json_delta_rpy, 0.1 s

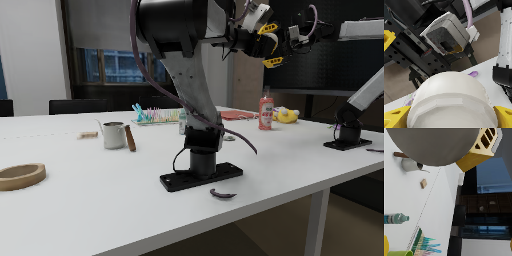R 188 -45 351, 23 95 -19, 19 15 97, 93. L 116 21 350, 0 -100 -1, -89 0 -45, 59. Camera -404 538 219, 88 -43 -21, -44 -90 0

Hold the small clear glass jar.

{"right": {"position": {"x": -7.2, "y": 0.1, "z": -0.8}, "rotation": {"roll": 0.7, "pitch": -3.9, "yaw": 2.0}, "grip": 1.00}, "left": {"grip": 0.52}}
